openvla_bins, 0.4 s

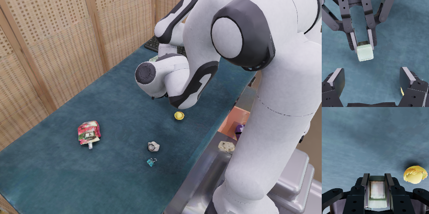R 21 -75 1133, -6 99 11, 99 7 -10, 17. L 13 -54 1043, 18 15 97, 95 21 -21, 62. Camera 864, 0 -68 -74

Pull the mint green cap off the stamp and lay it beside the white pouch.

128 128 128 127 128 129 0 129 125 138 139 124 119 187
